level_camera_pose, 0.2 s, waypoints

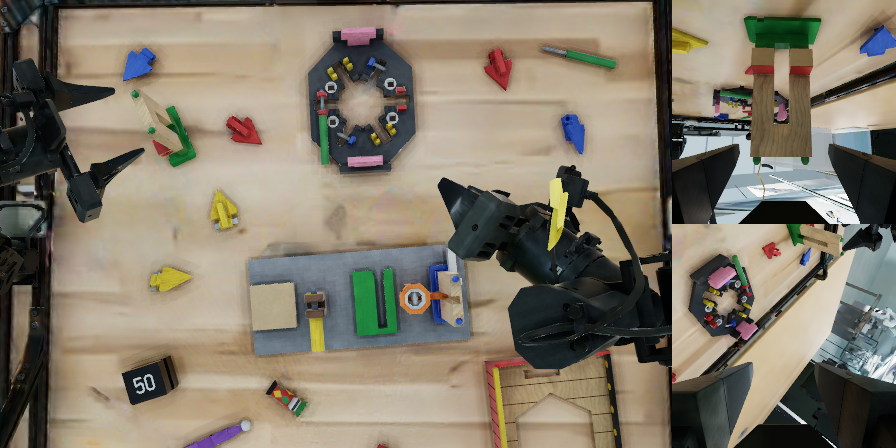R 103 615 63, -61 52 59, -61 -79 6, 49. L -283 733 159, 77 50 39, -46 0 89, 78. Camera 870, -3 100 5, 100 3 0
R526654266439552559439421506049 L429683290577550539454500589078

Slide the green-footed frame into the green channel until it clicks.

L428690289578550537457500590078
